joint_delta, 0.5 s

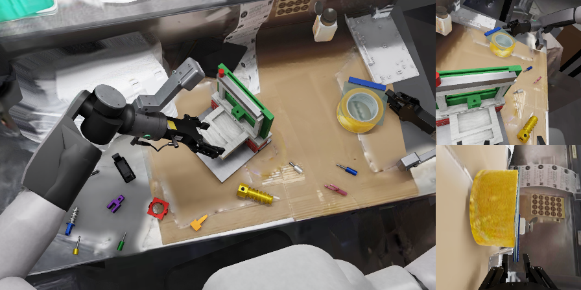R joints 13 64 -65 -35 -44 -40 -73, 398 -515 52, 89 45 -11, 10 4 99, 21. L joints -73 38 80 -89 -57 47 -53, 399 -27 200, -18 -69 -70, -94 -8 33, 70. Camera 108 61 1099, 29 -10 -95, -34 -94 0

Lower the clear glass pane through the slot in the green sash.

R512493502503500499514499
